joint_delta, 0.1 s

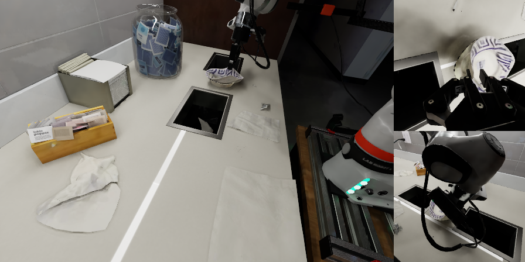R joints -40 30 -5 -98 26 108 -55, 478 -346 63, 4 47 -88, 5 88 47, 25. Camera 368 510 402, 19 -73 -66, -94 -34 10

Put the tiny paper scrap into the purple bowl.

R496495494523495469505499
